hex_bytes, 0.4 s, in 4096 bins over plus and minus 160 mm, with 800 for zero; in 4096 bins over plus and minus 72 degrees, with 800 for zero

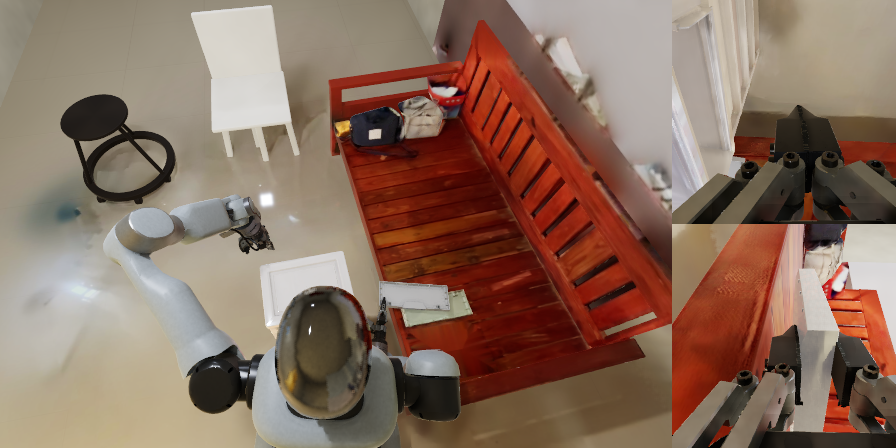R 211 1479 491, 19 10 98, 1 -99 10, 19. L -227 1216 603, 25 97 5, -27 2 96, 0. Camera 1522, 1 86 50, 100 -1 0

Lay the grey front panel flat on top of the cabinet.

7039F75A07CC7FE80AFFF800800800800800800FFF
